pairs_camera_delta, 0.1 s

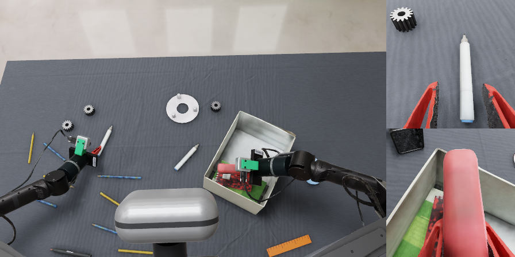R 152 137 1078, -69 13 72, 8 -97 24, 30. L -381 71 1245, 26 -46 85, 95 28 -14, 39. Camera 1208, 0 -43 -90

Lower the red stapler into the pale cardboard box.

R: position x=-3 y=+6 z=+14 rotation rx=+0.3 ry=+0.0 rz=-0.2 grip=-30 | L: position x=+0 y=+0 z=+0 rotation rx=+0.1 ry=-0.1 rz=+0.0 grip=+1
